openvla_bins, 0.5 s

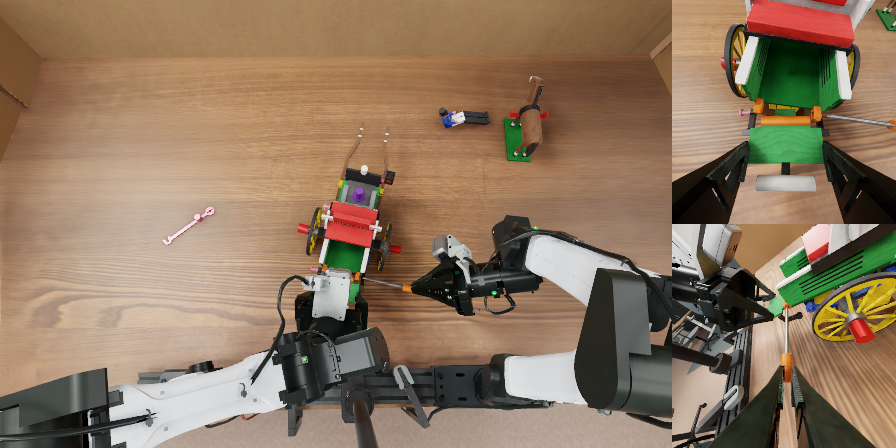R 150 117 699, -90 19 38, 18 -64 75, 10. L 2 132 700, 16 -42 90, 99 8 -14, 75. Camera 791, 0 -32 -95

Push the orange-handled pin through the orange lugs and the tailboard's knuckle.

128 128 128 128 128 128 0 129 126 127 131 122 142 95
